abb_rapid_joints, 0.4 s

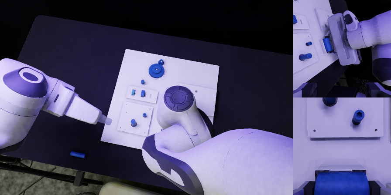R joints -4 31 19 -131 -28 158 -7, 487 -84 40, 0 0 -100, 100 1 0, 59. L joints -24 11 25 -140 -71 109 116, 429 102 188, -10 -86 -50, -26 -46 85, 61. Camera 305 -50 807, 33 7 -94, 22 -98 0
T_ROB_R: MoveAbsJ [-3.6,31.2,18.9,-131.0,-28.0,158.5,-6.8], vmax, fine, tool0;
T_ROB_R: g_MoveTo 59.3;
T_ROB_L: MoveAbsJ [-24.3,10.7,24.5,-139.9,-71.2,108.8,115.6], vmax, fine, tool0;
T_ROB_L: g_MoveTo 60.6;

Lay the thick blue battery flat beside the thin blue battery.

T_ROB_R: MoveAbsJ [-3.6,31.4,18.7,-131.0,-28.1,158.7,-6.7], vmax, fine, tool0;
T_ROB_R: g_MoveTo 51.7;
T_ROB_L: MoveAbsJ [-23.4,11.0,23.4,-140.6,-83.0,102.9,105.7], vmax, fine, tool0;
T_ROB_L: g_MoveTo 61.2;
